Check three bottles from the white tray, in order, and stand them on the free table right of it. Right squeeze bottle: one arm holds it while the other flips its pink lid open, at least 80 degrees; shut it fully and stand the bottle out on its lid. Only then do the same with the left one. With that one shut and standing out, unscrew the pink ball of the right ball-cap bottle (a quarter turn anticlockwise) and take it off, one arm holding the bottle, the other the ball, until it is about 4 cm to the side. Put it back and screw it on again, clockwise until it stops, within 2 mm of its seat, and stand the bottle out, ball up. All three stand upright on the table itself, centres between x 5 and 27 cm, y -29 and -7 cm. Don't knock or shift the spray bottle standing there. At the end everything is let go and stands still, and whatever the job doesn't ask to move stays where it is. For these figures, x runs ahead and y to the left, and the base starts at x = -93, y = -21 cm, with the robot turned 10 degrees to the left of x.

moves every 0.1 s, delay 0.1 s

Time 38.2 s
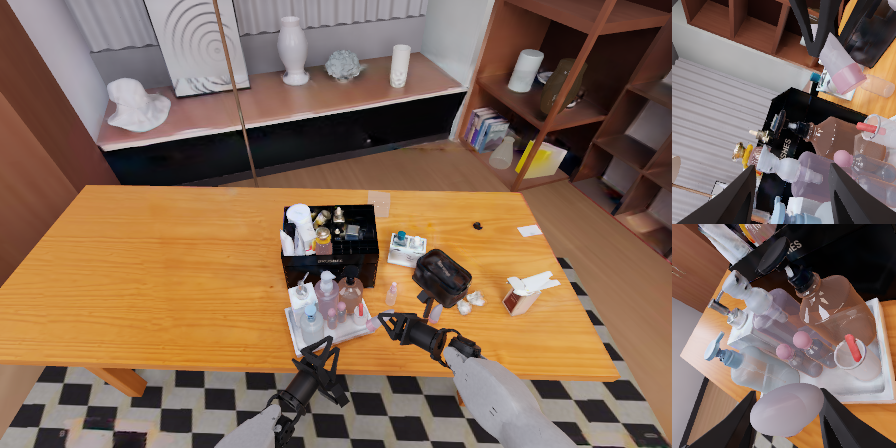C547 R531702356428531562560573533038e597649223 L500699338556498583529594482045e424647209 E500547

R534495493490509522490 L562515532
R534496493489509521490 L562507530502500500500
R526496493491507518490 L551496523
R521497494493506515490 L542490516
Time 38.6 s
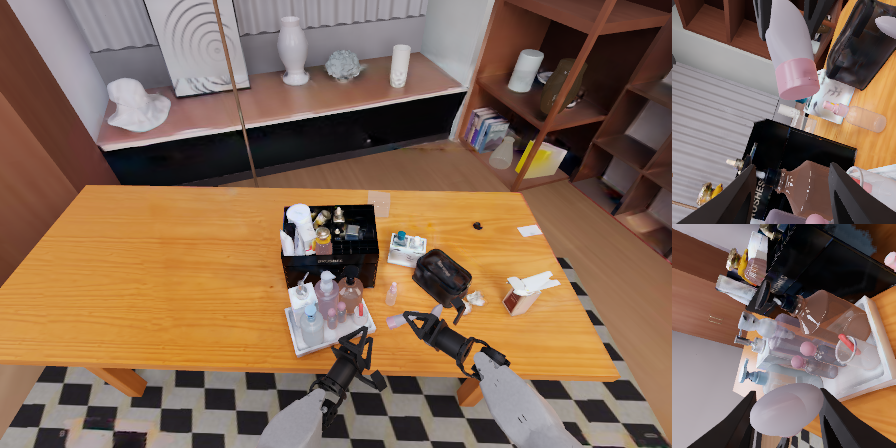C547 R545698355429519568539591515038e597650217 L522706348556497583529594483045e443652221 E500547

R513498496495504511490 L528490510
R509499497497503508490 L517497506
R504500498498501504490 L510501503
L507502502
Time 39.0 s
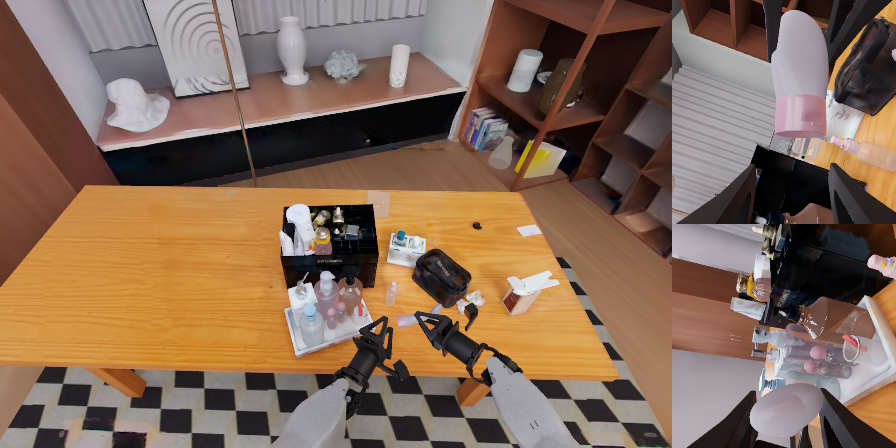C547 R550697354430514570527596508038e596650215 L533702352556495583531594485045e451652226 E500547

L505500502
L504500501
L503501501
L502501500
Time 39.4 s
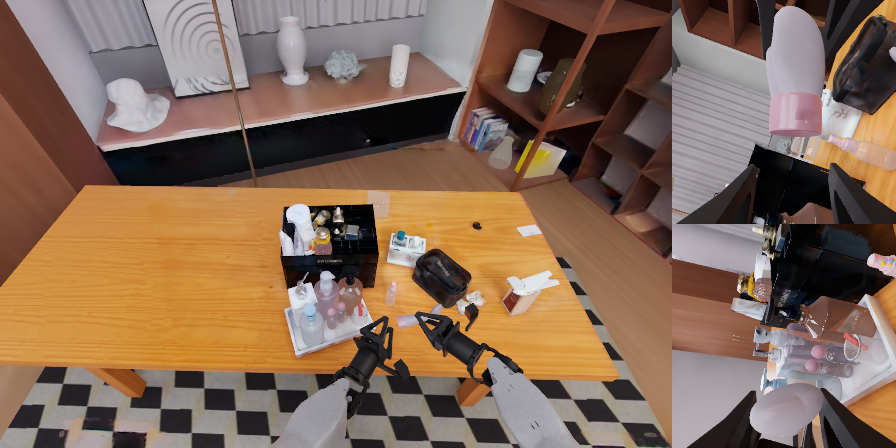C547 R551697354430513570526596508038e596650214 L533702352556496583530594485045e452652226 E500547

L503501501
L502500501
hold
hold
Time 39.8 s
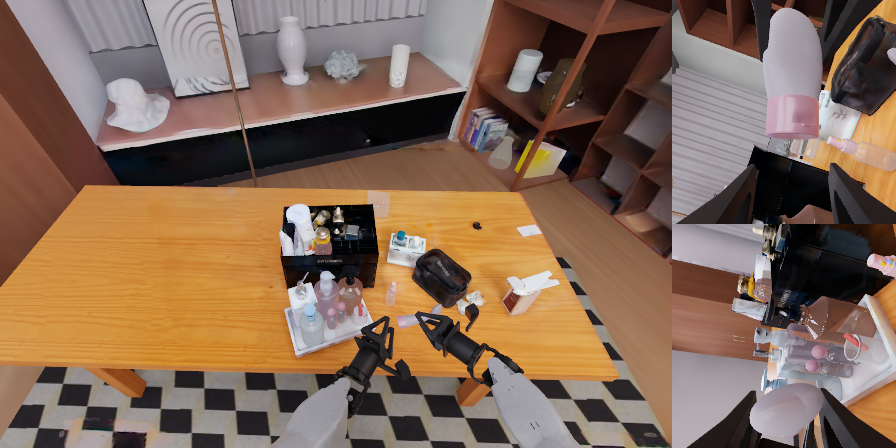C547 R551697354430513570526596507038e596650214 L534702352556496583529594484045e452652226 E500547

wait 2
L506499500
L512497500
L514496501
L511496501
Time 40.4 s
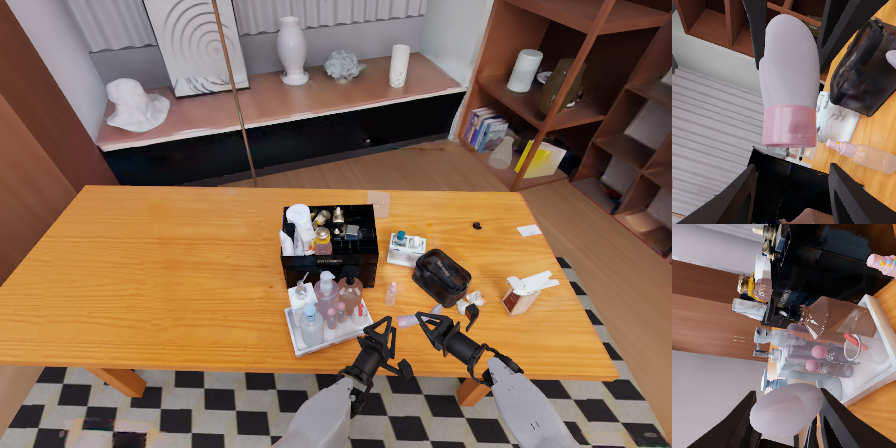C547 R551697354430513570526596507038e596650214 L536702352556497583529594484045e453652227 E500547

L506497501
L503499501
hold
hold
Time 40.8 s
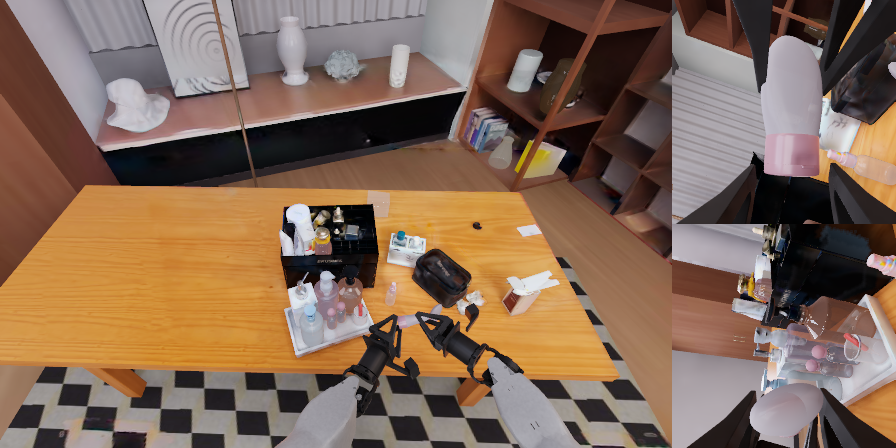C547 R551697354430513570526596507038e596650214 L538701352556496583529594484045e455652227 E500547

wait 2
L500500500500500500478
L500500500500500500478
L500500500500500500488
L500500500500500500493
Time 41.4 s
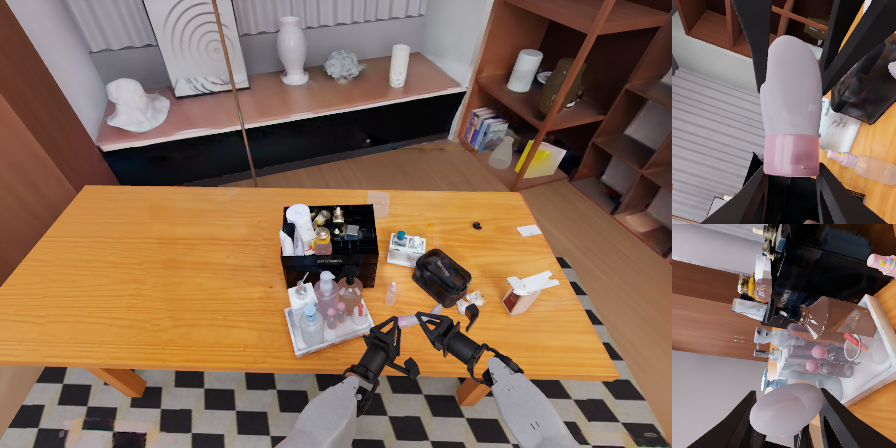C547 R551697354430513570526596507038e596650214 L539701352556496583529594484030e455652227 E500547

L500500500500500500493
L500500500500500500493
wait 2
R499499502501497499490 L499500500503504502490
R500499503502493498490 L499500500505507505490
R499498505502487496490 L499499501508512508490
R498497508503484494490 L496498503510514510490
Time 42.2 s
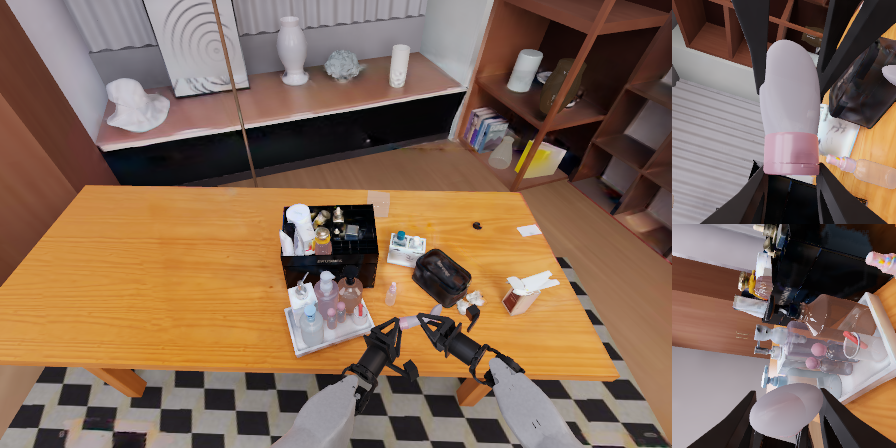C547 R552698353427512567525596509038e598649217 L539702352561496579525596486030e453652230 E500547

R498495511504481493490 L497496506511517514504
R499494513504480493490 L494496508512517516500
R498494514504477492490 L494496507512519519490
R498493515505477492490 L495495508512519520490
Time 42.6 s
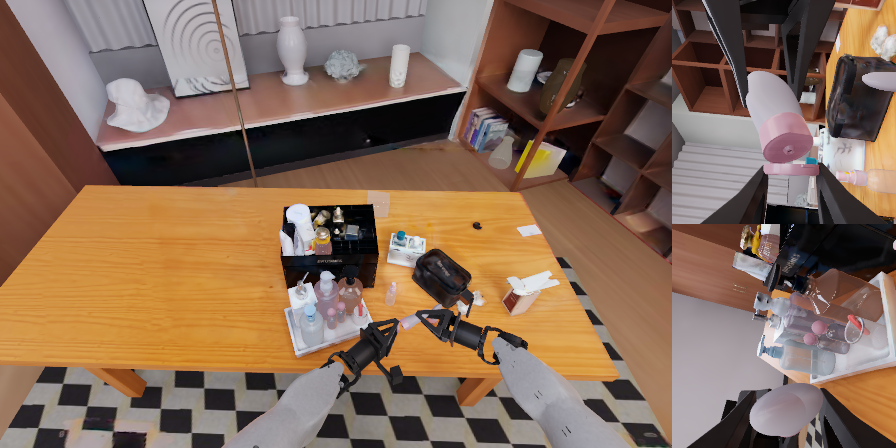C547 R551698355413516547529593521038e607645231 L538703351579500561503600496030e443648239 E500547

R497492515504477492490e516475557 L495494508510518520504
R497492515504477492490e512472559 L496493508509517520500
R497491514504478493490e507473557 L497493508507514519490
R497491513504478493490e500473555 L498492508506513517490
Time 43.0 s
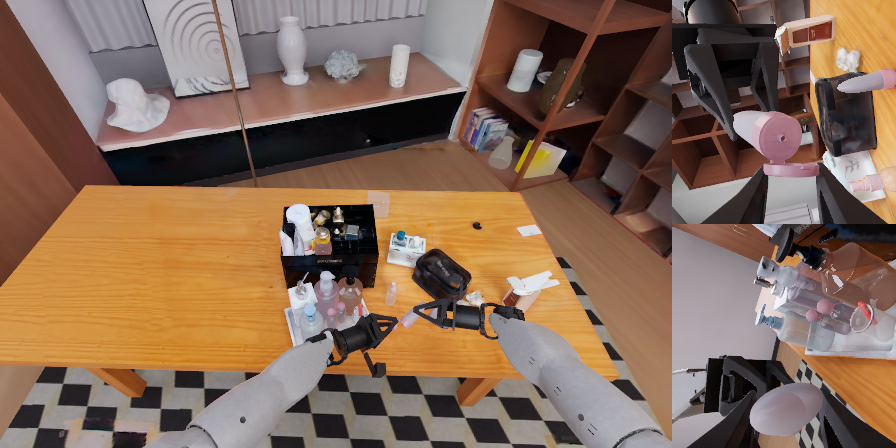C547 R549697358405522524529590533038e611637248 L537703352590518540476597510030e434642250 E500547

R498491512504482494490e497477546 L499493507504509513504
R498491511504485496490e495481538 L498493506503507510500
R499492510502492498490 L499494504502503504490
R498493507 L498495503
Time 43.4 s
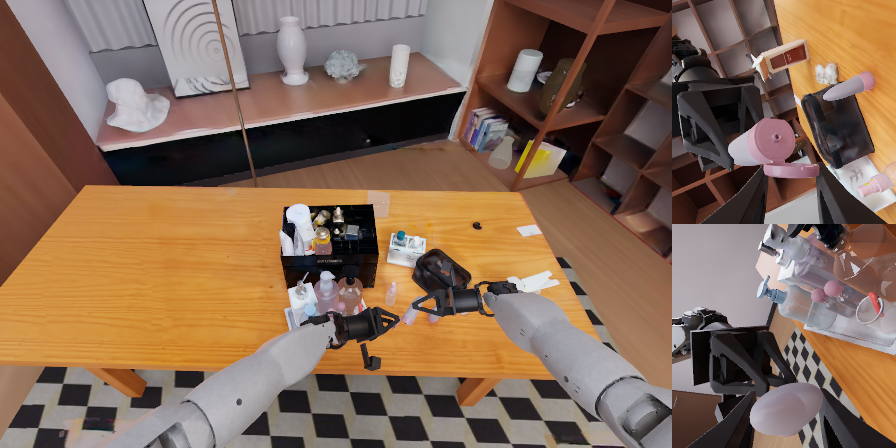C547 R549695361404528504527586543038e611631262 L538701354590532530461590519030e431638257 E500547

R498498501 L498499500500501499504
R499501498
R499501498 L501499497500501499490
L500499497
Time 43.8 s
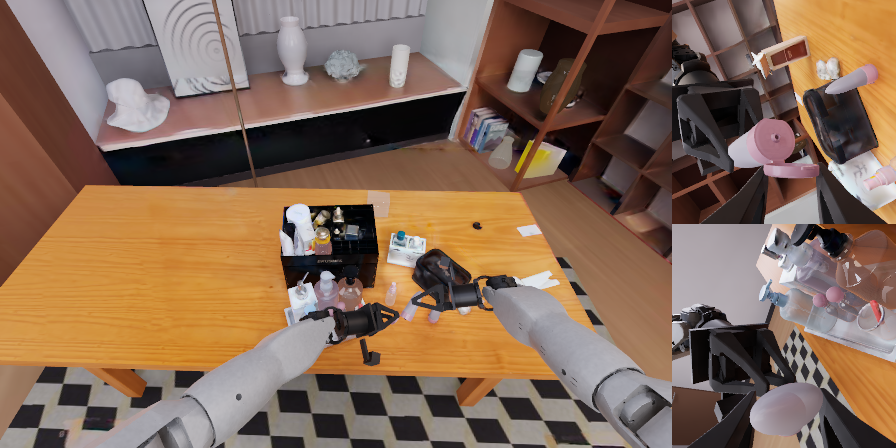C547 R548694362404529503527586544038e610629265 L537700355590532530461590520030e431638258 E500547

hold
L500498499500500499504
hold
L501499499500500500490
